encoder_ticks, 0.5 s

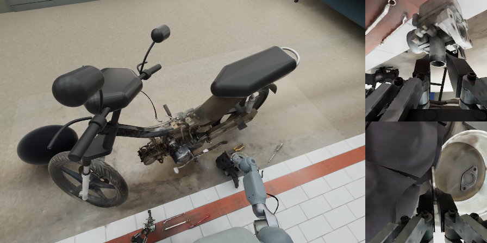R joints -52 70 39 66 -51 -36 -55, 474 -456 111, 27 -11 -96, 49 -84 24, 6. L joints 40 -13 75 -100 135 27 15, 231 267 178, 55 -49 -67, 66 75 -1, 19. Camera 112 74 1493, 53 -14 -83, -26 -96 0
1458,2849,2491,2797,1472,1633,1428,6,2503,1899,2899,915,3586,2353,2221,19

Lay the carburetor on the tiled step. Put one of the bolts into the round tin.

1568,2862,2555,2613,1425,1679,1486,0,2518,1857,2906,1000,3624,2396,2189,0
